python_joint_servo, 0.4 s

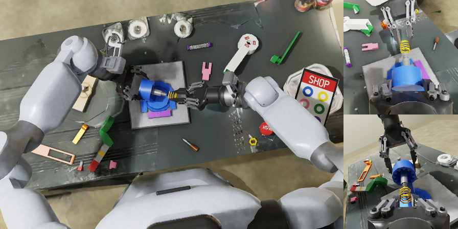R joints -50 53 -14 72 31 -2 -47, 397 -54 121, 25 84 -49, 87 -41 -27, 24. L joints 16 -64 41 -58 -1 -7 65, 434 29 122, -24 -52 -82, -91 41 1, 64. Camera 118 1 1500, 16 -3 -99, -18 -98 0
right.servo_j([-0.877, 0.927, -0.250, 1.255, 0.535, -0.033, -0.813])
right.gripper.move(0.024)
left.servo_j([0.271, -1.112, 0.710, -1.016, -0.016, -0.115, 1.136])
left.gripper.move(0.064)

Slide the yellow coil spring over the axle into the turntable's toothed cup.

right.servo_j([-0.857, 0.959, -0.261, 1.233, 0.523, -0.030, -0.813])
right.gripper.move(0.000)
left.gripper.move(0.022)
